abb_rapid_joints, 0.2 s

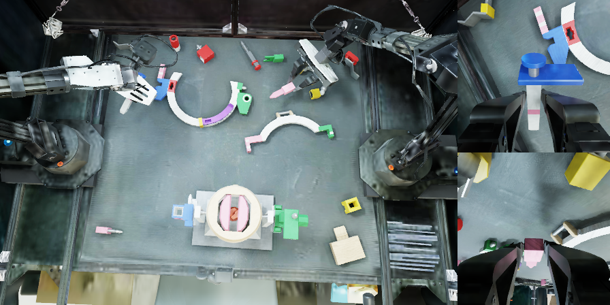R joints -60 13 30 45 57 57, 224 -179 62, -30 50 -81, -82 -57 -4, 22. L joints 26 -15 45 23 58 -47, 168 276 108, 33 7 -94, -45 -87 -22, 16. Camera -254 -10 1008, 27 1 -96, 4 -100 0
T_ROB_R: MoveAbsJ [-60.2,12.9,29.7,44.9,57.1,56.7], vmax, fine, tool0;
T_ROB_R: g_MoveTo 21.9;
T_ROB_L: MoveAbsJ [25.7,-15.5,44.6,22.6,57.9,-47.1], vmax, fine, tool0;
T_ROB_L: g_MoveTo 15.8;

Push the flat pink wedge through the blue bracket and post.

T_ROB_R: MoveAbsJ [-58.0,10.9,30.5,60.0,59.3,39.0], vmax, fine, tool0;
T_ROB_R: g_MoveTo 0.0;
T_ROB_L: MoveAbsJ [6.3,-22.2,47.3,35.9,57.5,-59.8], vmax, fine, tool0;
T_ROB_L: g_MoveTo 0.0;
